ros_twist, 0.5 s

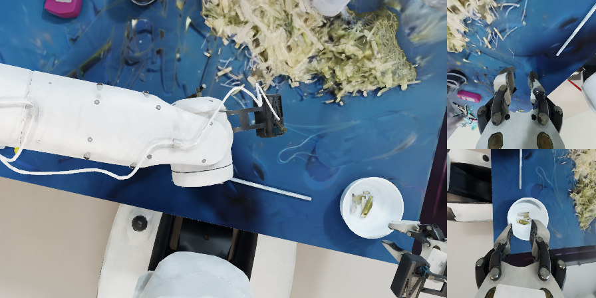R 185 -308 118, 16 64 -75, 98 0 21, 35. L 303 62 112, 10 -7 -99, -93 -35 -7, 26. Camera 295 69 855, -3 -5 -100, 23 -97 4

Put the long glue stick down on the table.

right_twist: {linear: {x: 0.007, y: -0.008, z: 0.009}, angular: {x: 0.00, y: 0.00, z: 0.00}}
right_gripper: {position: 0.035}
left_twist: {linear: {x: 0.000, y: 0.000, z: 0.000}, angular: {x: 0.00, y: 0.00, z: 0.00}}
left_gripper: {position: 0.026}
